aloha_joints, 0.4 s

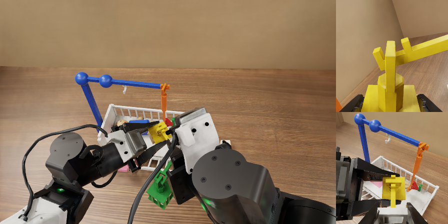R joints 64 59 59 -25 30 12, 223 5 331, 80 48 -36, 52 -85 1, 22. L joints -17 69 22 46 41 20, 292 46 248, 53 -85 1, -80 -50 -35, 39. Camera 7 -5 703, 60 6 -80, 5 -100 -4
[-0.295, 1.196, 0.389, 0.809, 0.722, 0.354, 0.43, 1.111, 1.027, 1.032, -0.439, 0.521, 0.208, 0.24]

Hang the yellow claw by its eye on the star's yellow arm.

[-0.328, 1.163, 0.361, 0.810, 0.686, 0.170, 0.31, 1.111, 1.027, 1.032, -0.439, 0.521, 0.208, 0.11]
